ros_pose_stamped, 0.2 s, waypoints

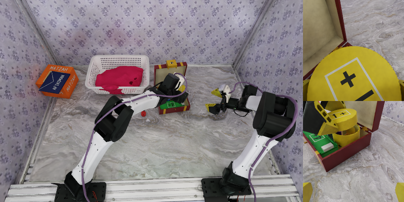R 411 -314 90, 51 79 -34, 84 -55 0, 90. L 474 -145 88, 61 -52 -60, -65 -76 0, 84. Camera -122 35 848, 57 -4 -82, -4 -100 2
right_pose: {position: {x: 0.4108, y: -0.3139, z: 0.0898}, orientation: {x: -0.721, y: -0.390, z: -0.504, w: 0.273}}
right_gripper: {position: 0.0899}
left_pose: {position: {x: 0.4742, y: -0.1450, z: 0.0877}, orientation: {x: 0.839, y: -0.309, z: 0.420, w: 0.157}}
left_gripper: {position: 0.0844}

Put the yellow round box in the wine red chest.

right_gripper: {position: 0.0905}
left_pose: {position: {x: 0.4827, y: -0.1461, z: 0.0891}, orientation: {x: 0.839, y: -0.300, z: 0.430, w: 0.148}}
left_gripper: {position: 0.0732}
